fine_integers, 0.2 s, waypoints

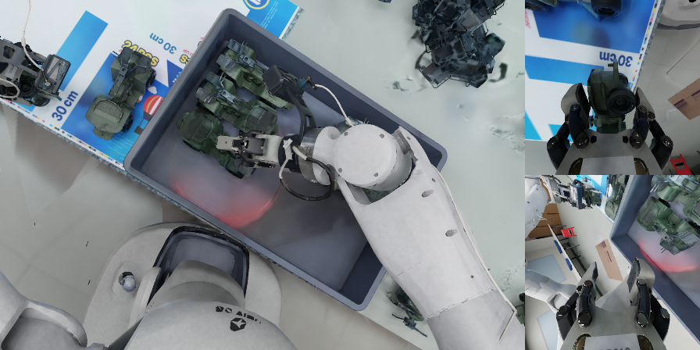R 373 95 280, -9 73 -68, 18 -66 -73, 55. L 378 510 72, -2 -26 -96, -100 1 2, 82. Camera 273 104 956, 11 -11 -99, 34 -93 14
37278,9542,27989,-23056,-2552,114,5497,37839,51030,7155,20680,-20764,2587,8164

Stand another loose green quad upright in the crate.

37293,9549,27993,-23058,-2566,113,5582,38086,50619,11811,20697,-20833,2650,4157
